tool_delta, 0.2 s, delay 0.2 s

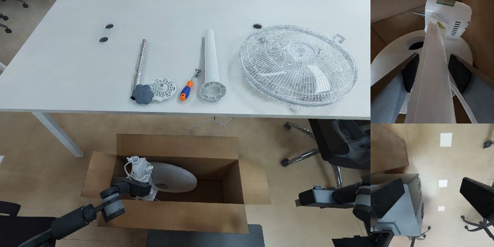R 493 804 92, 0 100 -1, 100 0 -6, 86. L -237 980 210, 18 94 30, -96 9 28, 44. Camera 1331, -1 86 51, 100 1 0

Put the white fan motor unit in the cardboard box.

R500500500 L501501503500500500456
